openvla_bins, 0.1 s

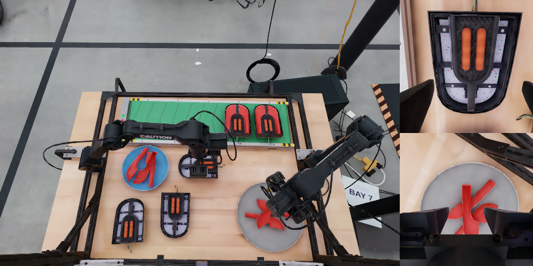R 313 253 905, 9 46 88, 48 76 -44, 60. L 1 104 951, 10 43 90, -1 90 -43, 79. Camera 1034, 0 -41 -91

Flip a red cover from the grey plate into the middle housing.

128 128 128 128 128 128 191 124 125 120 127 136 124 255
